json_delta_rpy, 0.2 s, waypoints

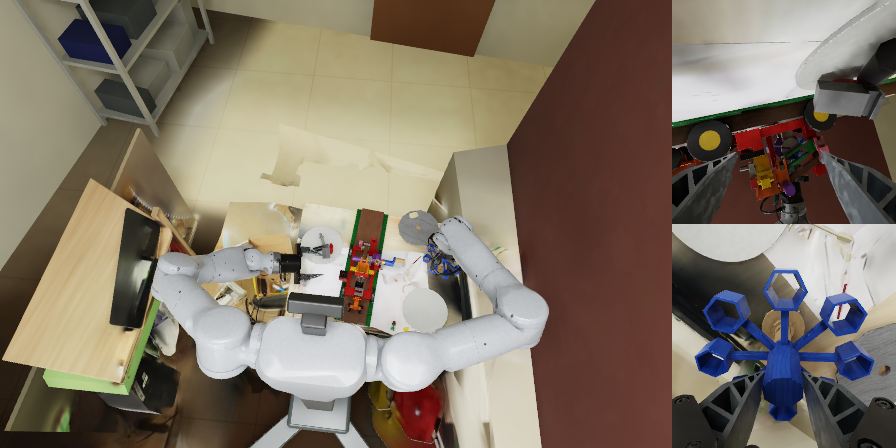R 432 -392 123, 19 -16 -97, 64 77 0, 27. L 375 34 66, 17 -94 -31, 97 10 23, 66. Camera -155 -47 1355, 48 3 -88, 10 -99 2

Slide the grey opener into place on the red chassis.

{"right": {"position": {"x": 0.0, "y": 0.1, "z": 0.0}, "grip": 0.00}, "left": {"position": {"x": 14.8, "y": 12.4, "z": -3.4}, "rotation": {"roll": 2.2, "pitch": -1.3, "yaw": 1.4}, "grip": 0.81}}
